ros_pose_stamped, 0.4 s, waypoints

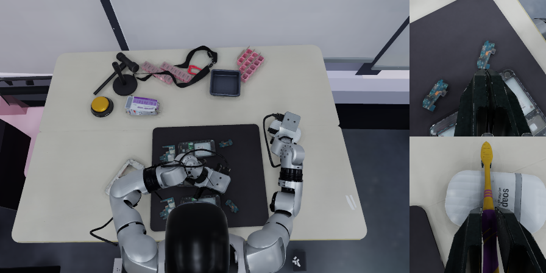R 389 -291 56, 61 -27 -75, -41 -91 -1, 12. L 184 -62 91, -35 -57 -75, -86 51 1, 0. Camera -1 -19 989, 38 0 -92, -5 -100 -2
right_pose: {position: {x: 0.3885, y: -0.2913, z: 0.0557}, orientation: {x: 0.913, y: -0.201, z: 0.349, w: 0.070}}
right_gripper: {position: 0.0118}
left_pose: {position: {x: 0.1836, y: -0.0623, z: 0.0908}, orientation: {x: 0.462, y: -0.813, z: 0.172, w: 0.310}}
left_gripper: {position: 0.0000}

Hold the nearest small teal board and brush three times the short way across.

right_pose: {position: {x: 0.3856, y: -0.2893, z: 0.0577}, orientation: {x: 0.931, y: -0.073, z: 0.356, w: 0.032}}
right_gripper: {position: 0.0000}
left_pose: {position: {x: 0.1837, y: -0.0625, z: 0.0908}, orientation: {x: 0.462, y: -0.813, z: 0.172, w: 0.310}}
